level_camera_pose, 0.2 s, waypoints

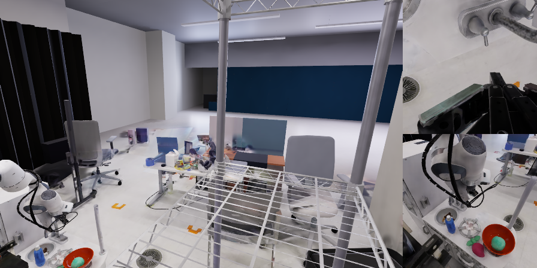R -935 946 1241, -17 88 45, -77 -40 49, 0. Camera 1120, 0 25 97, 100 0 0
R266737560483588545423460549000

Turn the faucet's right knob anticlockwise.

R267737561484588545423460549000
